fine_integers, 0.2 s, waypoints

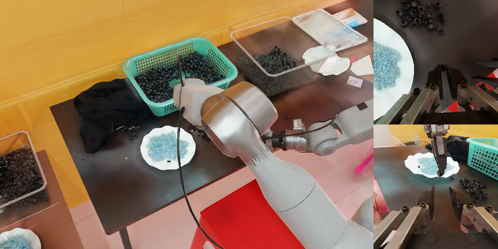R 543 89 70, 62 73 -27, 78 -61 13, 25. L 585 142 76, 12 -30 -95, -48 -85 21, 8. Camera -50 591 1031, 57 -33 -75, -50 -87 0
54348,8922,6953,-19369,-10630,-15664,2516,58476,14187,7570,27827,-6848,2743,846

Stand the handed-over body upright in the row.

54752,9137,6751,-19217,-10708,-15759,2542,58057,13934,7563,27728,-7446,2687,468
